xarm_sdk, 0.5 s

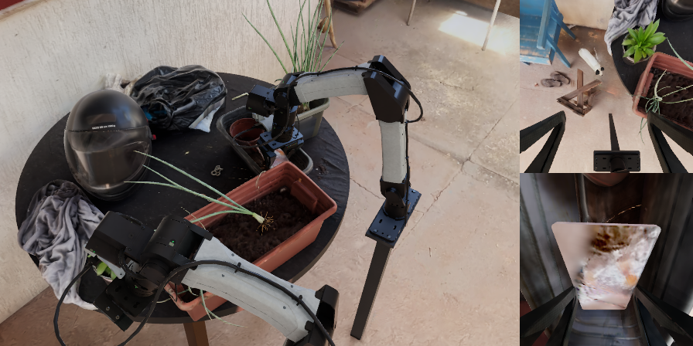R 340 -251 87, 8 5 -100, -39 -92 -8, 66. L 279 355 310, 47 1 -88, 0 -100 -1, 98. Camera -146 610 1090, 36 -57 -73, -85 -53 0
right.set_servo_cartesian([340.4, -250.8, 87.1, -175.6, -2.9, -23.3])
right.set_gripper_position(574)
left.set_servo_cartesian([279.3, 354.7, 310.3, -179.5, -28.3, -0.2])
left.set_gripper_position(850)

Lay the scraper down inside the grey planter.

right.set_servo_cartesian([339.3, -248.5, 50.8, -179.1, 0.6, -22.6])
right.set_gripper_position(549)
left.set_servo_cartesian([279.5, 354.8, 310.5, -179.5, -28.4, -0.2])
